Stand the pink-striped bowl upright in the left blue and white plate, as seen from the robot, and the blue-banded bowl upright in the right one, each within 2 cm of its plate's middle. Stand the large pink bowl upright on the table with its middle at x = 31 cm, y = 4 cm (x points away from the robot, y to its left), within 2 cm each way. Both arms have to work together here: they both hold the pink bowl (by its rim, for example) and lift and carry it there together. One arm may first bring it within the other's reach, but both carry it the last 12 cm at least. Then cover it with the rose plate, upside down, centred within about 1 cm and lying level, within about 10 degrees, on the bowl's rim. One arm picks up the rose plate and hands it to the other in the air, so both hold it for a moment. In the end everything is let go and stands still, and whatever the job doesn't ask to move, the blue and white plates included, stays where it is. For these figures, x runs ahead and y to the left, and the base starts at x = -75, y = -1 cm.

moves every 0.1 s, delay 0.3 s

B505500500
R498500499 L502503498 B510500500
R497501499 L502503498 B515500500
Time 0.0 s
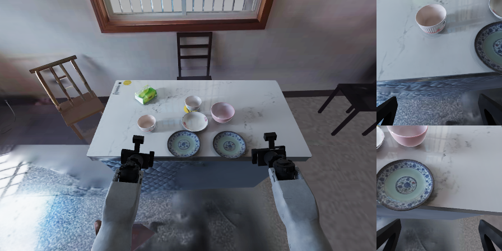C551 R584684362505562579599487503089e578655211 L444688360492563577599516498089e451654209 E500551

R498501499 L502502498 B518500500
L501502498 B520501499
L501502498 B520501499
L501502499 B520501500
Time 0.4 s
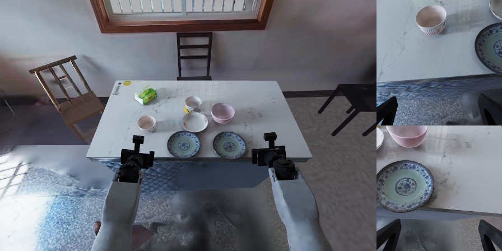C551 R586683364506562579599487503089e579653213 L446686363492563577599516497089e452653212 E500551

B520501500
B520501500
B520501500
B520501500
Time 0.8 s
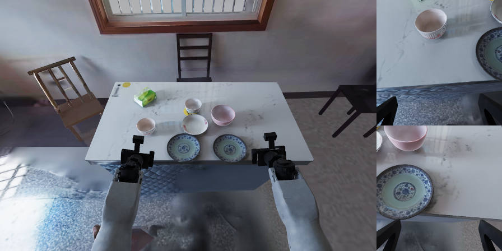C551 R583683359506562579599487502089e575654209 L443687359493563577599516496089e448653208 E500551

B520502500
B520502500
B520502500
B520502499
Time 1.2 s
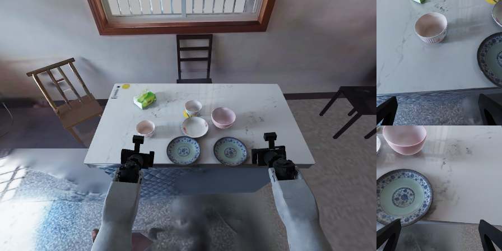C551 R583682364506562579599487503089e576653213 L443686363492563577599516497089e449653212 E500551

B520502500
B520502500
B520502500
B520502500
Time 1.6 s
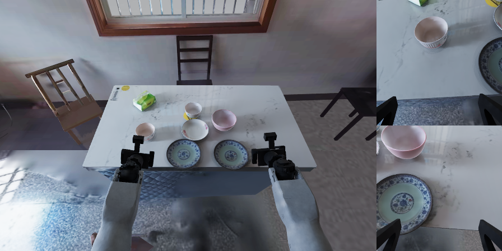C552 R585686360505562579599487503089e578656209 L445689359492563577599516497089e451656208 E500551

B520502499
B520502500
B520502500
B521502500
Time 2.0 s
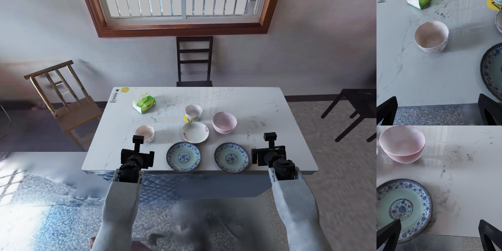C552 R587683360507562579599487502089e578654210 L447687361493563577599516496089e451654210 E500551

B521502500
B521502500
B520502500
B520502500
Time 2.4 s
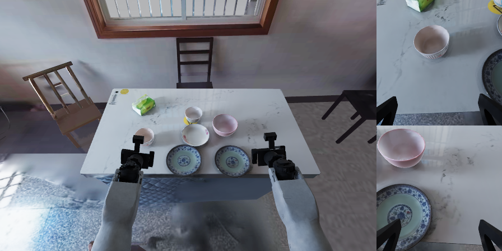C551 R582682364506562579599487502089e574653213 L442686364493563577599516496089e446652213 E500551

B520502499
B520502500
B520502500
B520501499
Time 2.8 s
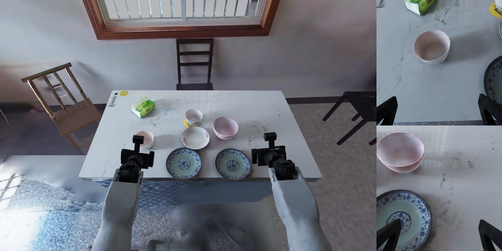C551 R586683363506562579599487503089e579654212 L446687362492563577599516497089e452653211 E500551

B520501500
B520502500
B520502500
B520502500
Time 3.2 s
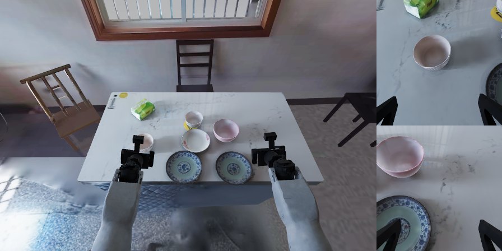C550 R585683363506562579599487503089e578653212 L445687362492563577599516497089e451653211 E500551

B520502500
B520502500
B520502500
B520502499
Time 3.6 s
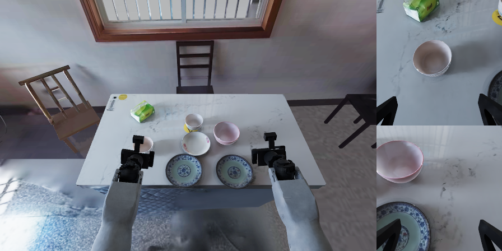C551 R585682366505562579599487503089e579652215 L445685365492563577599516497089e452652214 E500551

B520502500
B520502500
B520502500
B521502500
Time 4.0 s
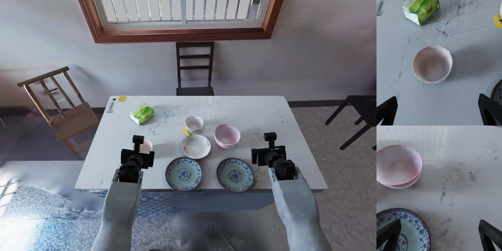C551 R587681364506562579599487503089e580652213 L447685363493563577599516497089e452652212 E500551

B521502500
B521502500
B520502499
B520502500
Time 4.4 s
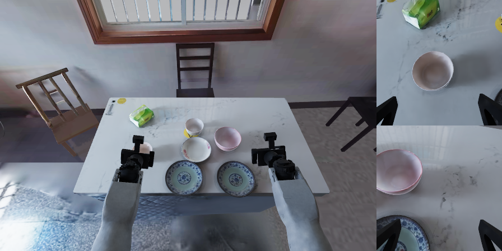C551 R581682360506562579599487502089e573652209 L441685359493563577599516496089e446652209 E500551

B520502500
B520501499
B520502500
B520502500
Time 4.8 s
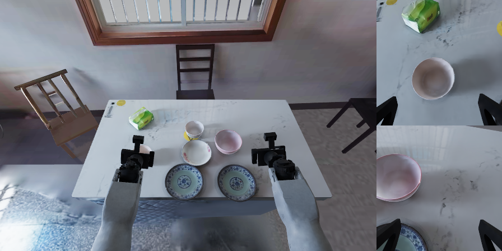C551 R587682359506562579599487502089e580652208 L447685358493563577599516497089e452652207 E500551

B520502500
B520502500
B520502500
B520502500
